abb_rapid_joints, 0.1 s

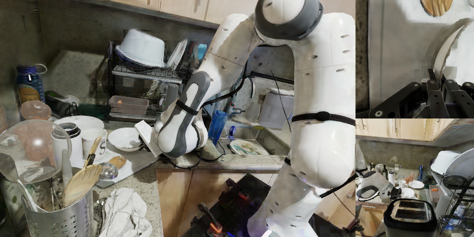R joints 3 21 13 -150 15 207 75, 544 112 35, 57 11 -82, 80 17 58, 8. Camera 27 531 487, 58 -71 -40, -71 -68 17
MoveAbsJ [2.7,21.2,12.7,-150.5,14.6,207.3,75.4], vmax, fine, tool0;
g_MoveTo 7.7;

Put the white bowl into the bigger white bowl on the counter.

MoveAbsJ [0.1,15.8,14.3,-153.5,12.2,207.4,77.3], vmax, fine, tool0;
g_MoveTo 0.2;
